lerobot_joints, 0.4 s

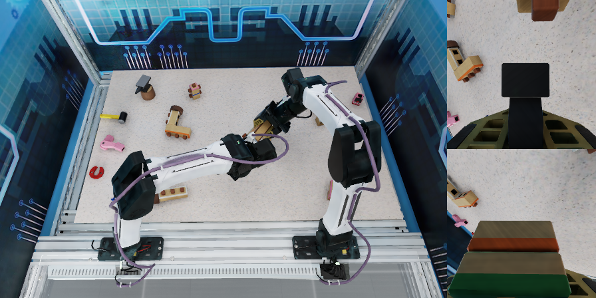R joints 13 111 92 -63 -39 50, 358 -114 145, -4 64 -77, -58 -64 -50, 31. L joints -65 110 93 -67 -35 -16, 251 0 141, 56 18 -81, -57 -63 -53, 13. Camera -165 -2 933, 49 1 -87, -1 -100 -2
{"right_j1.pos": 12.6, "right_j2.pos": 110.5, "right_j3.pos": 92.1, "right_j4.pos": -63.5, "right_j5.pos": -38.7, "right_j6.pos": 50.0, "right_grip.pos": 34, "left_j1.pos": -65.5, "left_j2.pos": 110.4, "left_j3.pos": 92.8, "left_j4.pos": -67.3, "left_j5.pos": -35.2, "left_j6.pos": -16.0, "left_grip.pos": 14}

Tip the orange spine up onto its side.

{"right_j1.pos": 13.4, "right_j2.pos": 110.8, "right_j3.pos": 92.4, "right_j4.pos": -61.6, "right_j5.pos": -41.0, "right_j6.pos": 51.5, "right_grip.pos": 18, "left_j1.pos": -65.5, "left_j2.pos": 110.2, "left_j3.pos": 92.7, "left_j4.pos": -66.5, "left_j5.pos": -35.3, "left_j6.pos": -15.8, "left_grip.pos": 0}
